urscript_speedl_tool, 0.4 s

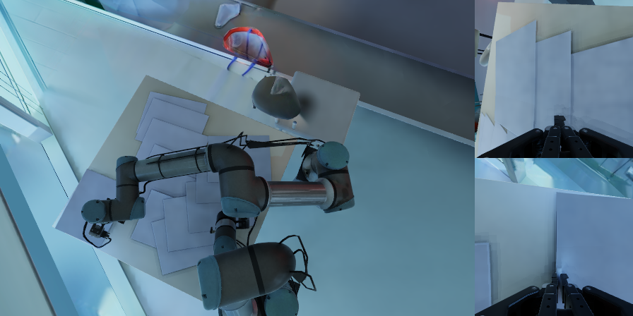R -514 1340 135, -16 99 6, -91 -17 37, 8. L -46 1334 192, -1 76 65, 1 65 -76, 0. Camera 1373, 0 96 27, 100 0 0

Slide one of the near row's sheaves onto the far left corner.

speedl(in_tool([0.000, 0.001, 0.006, 0.00, 0.00, 0.00]), a=5) # right
rq_move(255) # right
speedl(in_tool([0.000, 0.000, 0.000, 0.00, 0.00, 0.00]), a=5) # left
rq_move(255) # left
